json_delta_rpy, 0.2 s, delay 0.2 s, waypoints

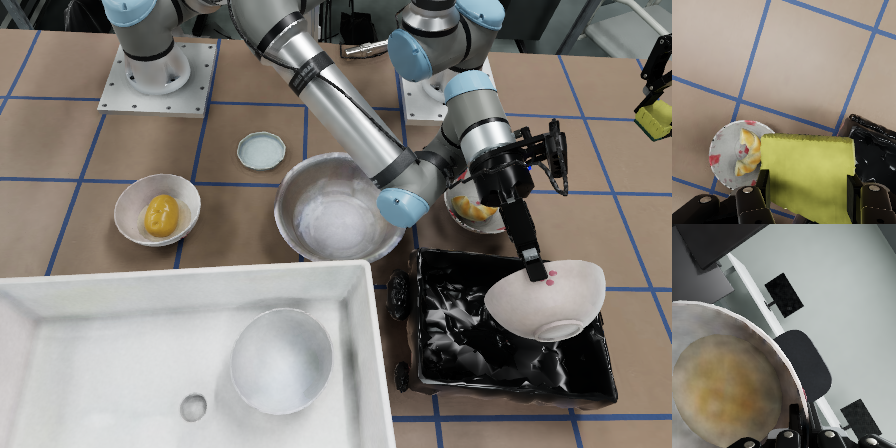R 646 311 298, 99 15 -6, 13 -50 85, 8. L 436 507 366, 0 0 -100, 94 35 0, 48. Camera 870 18 798, -50 6 -86, 1 100 6

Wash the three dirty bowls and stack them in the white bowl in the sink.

{"right": {"position": {"x": -1.1, "y": 1.7, "z": 1.3}, "rotation": {"roll": -2.1, "pitch": -2.9, "yaw": 1.6}, "grip": 0.00}, "left": {"position": {"x": 0.3, "y": 0.4, "z": 0.4}, "rotation": {"roll": -0.1, "pitch": 0.0, "yaw": -0.6}, "grip": 0.08}}
